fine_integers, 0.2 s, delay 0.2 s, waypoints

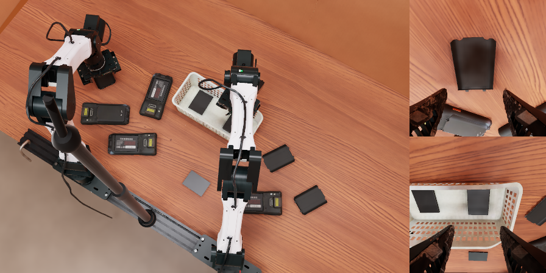R 386 -54 116, 0 0 -100, -2 -100 0, 59. L 293 385 48, 3 2 -100, 82 -57 1, 78. Camera -54 -205 1394, 24 15 -96, 52 -85 0
38607,-5423,11585,31390,-360,-73,5853,29310,38457,4827,-27770,-14633,-483,7809

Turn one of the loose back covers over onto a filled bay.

38585,-5402,11554,31385,-357,-83,5792,29365,38536,3465,-27414,-15304,-180,7856
